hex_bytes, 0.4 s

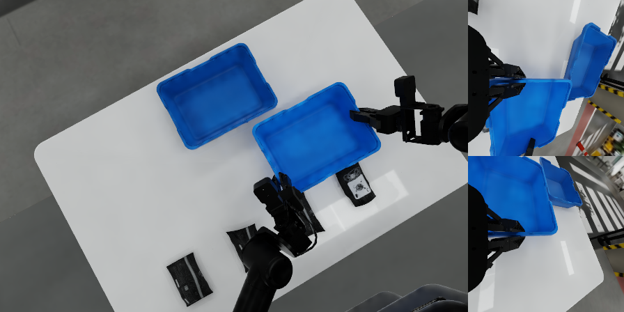R 364 1082 296, -53 77 35, 82 37 44, 11. L 133 1070 98, -1 78 63, 82 -35 45, 12. Camera 1167, 0 99 15, 100 0 0

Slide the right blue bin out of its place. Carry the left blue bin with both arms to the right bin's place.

7BC90C88A800800800FFF7658638F6800800800FFF
